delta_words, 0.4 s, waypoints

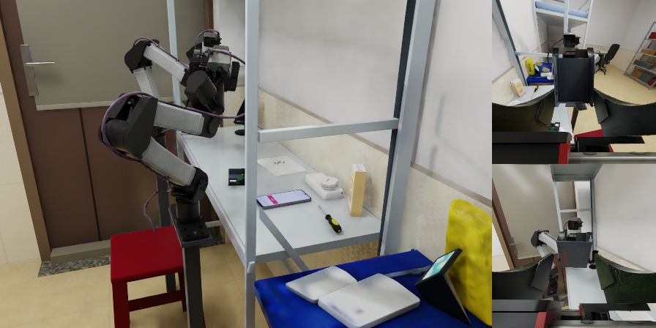R -103 156 1195, -5 -58 81, 98 10 14, 87. L -111 179 1252, 13 -29 -95, -99 -12 -10, 74. Camera 530, 0 36 93, 100 0 0

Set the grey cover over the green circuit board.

R left 1 up 9 near 5 tipaway 2 cw 1 tipright 1 L left 2 up 12 away 5 tipnear 2 ccw 2 tipright 1 close 41
